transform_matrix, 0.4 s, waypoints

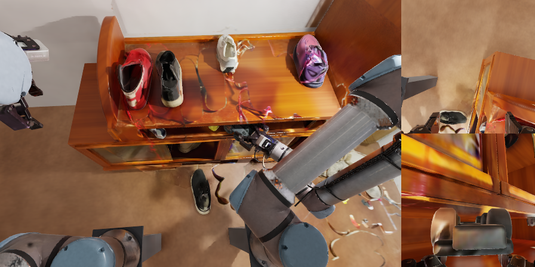R 465 -237 576, 72 66 -19, -67 74 1, 72. L 340 351 991, -1 4 -100, 98 21 0, 87. Camera 66 -3 1420, 41 -5 -91, -7 -100 2
right matrix: -0.148 -0.673 0.725 0.465 -0.127 0.740 0.661 -0.237 -0.981 0.006 -0.195 0.576; gripper: 0.072
left matrix: -0.213 0.977 -0.010 0.340 0.976 0.213 0.037 0.351 0.039 -0.002 -0.999 0.991; gripper: 0.087

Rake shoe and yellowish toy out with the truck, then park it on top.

right matrix: -0.142 -0.686 0.714 0.452 -0.133 0.728 0.673 -0.218 -0.981 0.001 -0.195 0.576; gripper: 0.032
left matrix: -0.211 0.977 -0.013 0.341 0.977 0.211 0.038 0.351 0.040 -0.005 -0.999 0.990; gripper: 0.088
